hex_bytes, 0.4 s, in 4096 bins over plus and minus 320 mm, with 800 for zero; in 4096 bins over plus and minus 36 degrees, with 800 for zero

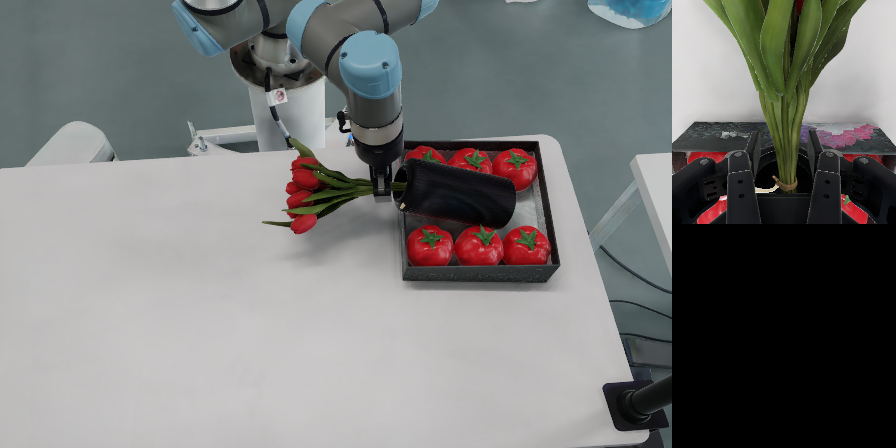R 87 861 537, 12 99 0, 0 0 100, 42. Camera 973, 1 88 47, 100 -1 0

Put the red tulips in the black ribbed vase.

802801801800800800334
